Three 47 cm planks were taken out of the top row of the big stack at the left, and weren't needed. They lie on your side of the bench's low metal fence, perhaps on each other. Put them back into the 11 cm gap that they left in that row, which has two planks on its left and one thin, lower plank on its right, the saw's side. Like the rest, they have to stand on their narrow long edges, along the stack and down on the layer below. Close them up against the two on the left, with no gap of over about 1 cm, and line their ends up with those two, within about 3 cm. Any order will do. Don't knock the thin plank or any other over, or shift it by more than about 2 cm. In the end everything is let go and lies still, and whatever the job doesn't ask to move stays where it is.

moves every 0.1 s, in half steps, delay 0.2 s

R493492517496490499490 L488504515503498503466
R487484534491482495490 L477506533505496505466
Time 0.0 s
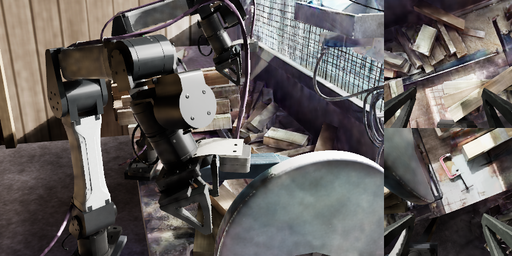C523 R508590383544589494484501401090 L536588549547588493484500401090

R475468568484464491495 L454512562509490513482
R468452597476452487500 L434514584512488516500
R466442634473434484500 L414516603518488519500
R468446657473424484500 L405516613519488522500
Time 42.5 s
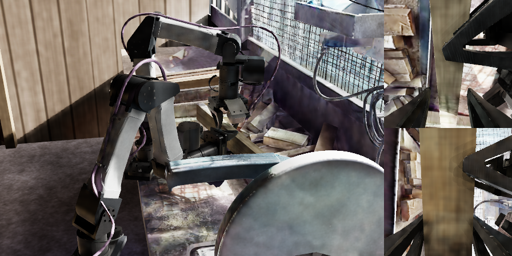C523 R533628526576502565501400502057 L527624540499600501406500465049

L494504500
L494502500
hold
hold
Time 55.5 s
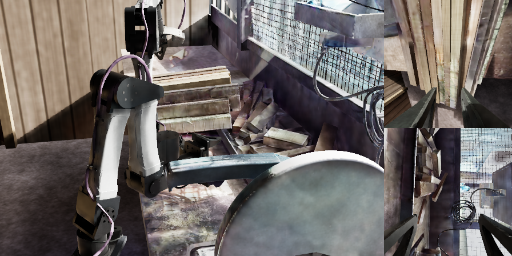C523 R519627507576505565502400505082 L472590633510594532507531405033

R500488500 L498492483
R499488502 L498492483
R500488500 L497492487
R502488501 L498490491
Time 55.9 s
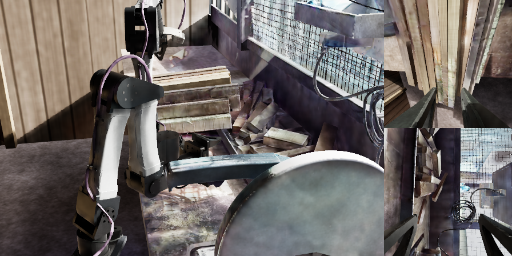C523 R519627507576505565502400505082 L472590631510595530506529405033

R502488501 L500492494
R499488502
R499488502
R500488500
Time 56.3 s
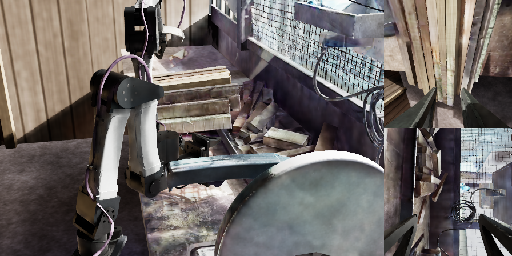C523 R519627507576505565502400505082 L472589630510595530506530405033

R502488501
R502488501
R500488500
R499488502
R500488500
R502488501
R502488501
R499488502
R499488502
R502488501
R502488501
R500486500505500497500
R499484502505500495500
R500484500505500495500
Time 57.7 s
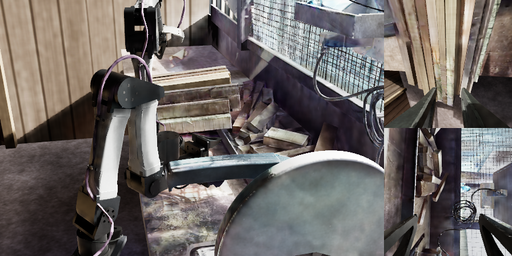C523 R519628507576505565503400505082 L472589630510595530506530405033

R502484501505500495500 L499502502498500499540
R502484501505500495500 L499502502498500499540
R500484500505500495500 L499502502498500499538
R500484500505500495500 L499502502498498499517
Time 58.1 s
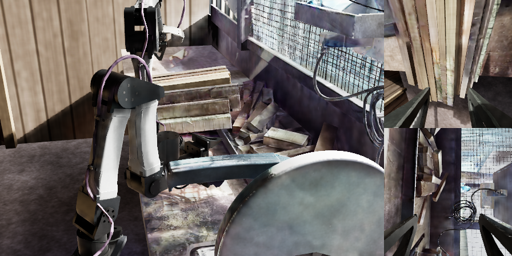C523 R519628507576505565503400505082 L472589630510595530506530405062

R500484500505500495500 L499502502500500500509
R500484500505500495500
R500484500505500495500
R500484500505500495500
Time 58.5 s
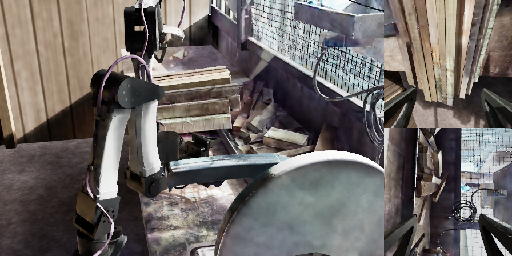C523 R519628507576505565503400505082 L472589630510595530506530405089

R500484500505500495500
R500484500505500495500
R500484500505500495500
R500484500505500495500
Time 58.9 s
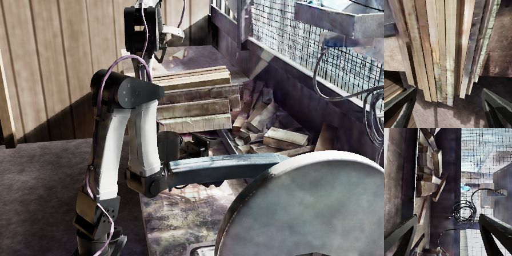C523 R519628507576505565503400505082 L472589630510595530506530405089

R500484500505500495500
R500484500505500495500
R500484500505500495500
R500484500505500495500
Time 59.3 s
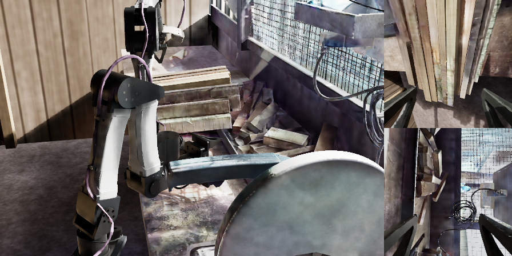C523 R519628507576505565503400505082 L472589630510595530506530405089

R500484500505500495500
R500484500505500495500
R500484500505500495500
R500484500505500495500
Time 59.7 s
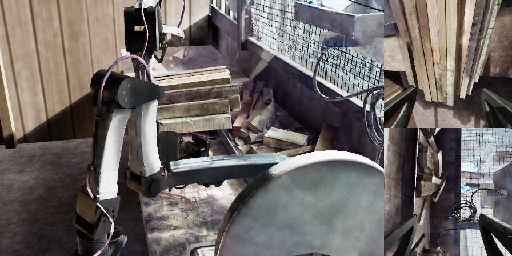C523 R519628507576505565503400505082 L472589630510595530506530405089

R500484500505500495500
R500484500505500495500
R500484500505500495500
R500484500505500495500
R500484500505500495500
R500484500505500495500
R500484500505500495500
R500484500505500495500
R500484500505500495500
R500484500505500495500
R500484500505500495500
R500484500505500495500
R500484500505500495500
R500484500505500495500
R500484500505500495500
R500484500505500495500
R500484500505500495500
R500484500505500495500
R500484500505500495500
R500484500505500495500
R500484500505500495500
R500484500505500495500
R500484500505500495500
done
